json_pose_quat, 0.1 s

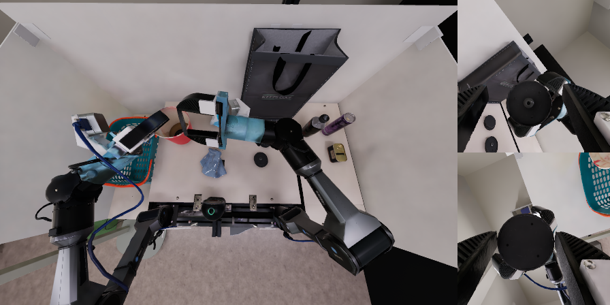R 279 84 396, 16 99 -2, -35 4 -94, 74. L 276 138 413, 69 -72 8, -47 -37 80, 93. Camera 110 -25 690, 28 0 -96, 1 -100 0
{"right": {"position": [0.279, 0.084, 0.396], "rotation": [0.696, -0.691, 0.185, 0.069], "gripper": 0.074}, "left": {"position": [0.276, 0.138, 0.413], "rotation": [0.559, 0.678, 0.042, 0.475], "gripper": 0.093}}

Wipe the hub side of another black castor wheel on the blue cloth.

{"right": {"position": [0.272, 0.081, 0.419], "rotation": [0.713, -0.677, 0.171, 0.067], "gripper": 0.055}, "left": {"position": [0.259, 0.130, 0.429], "rotation": [0.577, 0.663, 0.020, 0.478], "gripper": 0.094}}
